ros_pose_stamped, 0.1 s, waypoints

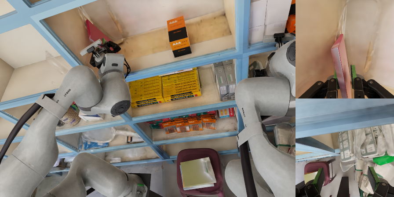R 346 -361 284, 48 1 -88, -3 -100 -3, 87. L 463 255 484, 91 42 2, 41 -90 13, 25. Camera -158 -197 1006, 51 34 -79, 10 -94 -33
right_pose: {position: {x: 0.3459, y: -0.3613, z: 0.2838}, orientation: {x: -0.969, y: 0.016, z: -0.247, w: 0.010}}
right_gripper: {position: 0.0874}
left_pose: {position: {x: 0.4629, y: 0.2554, z: 0.4836}, orientation: {x: -0.672, y: -0.192, z: -0.707, w: 0.107}}
left_gripper: {position: 0.0252}

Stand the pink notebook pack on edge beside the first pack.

right_pose: {position: {x: 0.3459, y: -0.3613, z: 0.2839}, orientation: {x: -0.969, y: 0.016, z: -0.247, w: 0.010}}
right_gripper: {position: 0.0875}
left_pose: {position: {x: 0.4569, y: 0.2539, z: 0.4918}, orientation: {x: -0.669, y: -0.191, z: -0.711, w: 0.103}}
left_gripper: {position: 0.0251}
